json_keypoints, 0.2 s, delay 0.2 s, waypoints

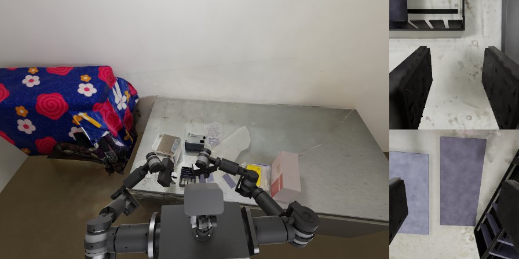R 400 -60 80, -1 -1 -100, -18 98 0, 56. L 375 142 89, -6 -33 -94, -99 17 1, 31. Camera -113 35 1246, 62 -4 -79, -5 -100 0
{"right": {"points": [401.9, -59.7, 199.6, 407.2, -98.1, 79.8, 393.3, -22.9, 79.5]}, "left": {"points": [382.3, 181.9, 201.8, 349.3, 146.5, 89.1, 399.9, 137.7, 88.7]}}

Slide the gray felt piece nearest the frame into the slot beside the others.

{"right": {"points": [402.7, -57.5, 198.3, 408.0, -96.2, 78.5, 394.4, -20.6, 78.2]}, "left": {"points": [382.2, 182.2, 201.6, 349.4, 146.5, 88.9, 399.8, 137.8, 88.6]}}
